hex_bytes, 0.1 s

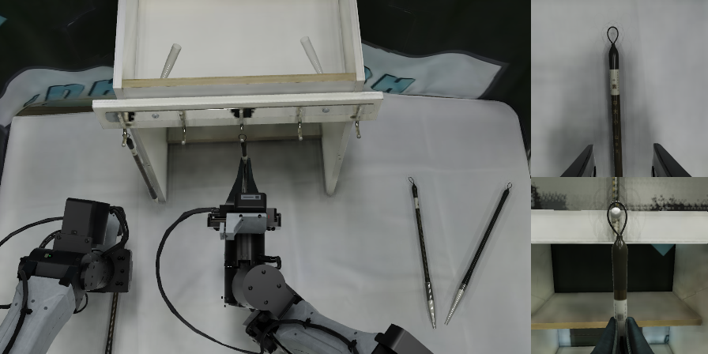R -30 798 355, 0 -24 97, 100 0 0, 6. L -256 984 254, 2 96 27, 100 -1 -4, 36. Camera 1058, 0 92 39, 100 0 0

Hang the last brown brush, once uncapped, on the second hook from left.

800800800800800800FFF8068008218007F37F9A14
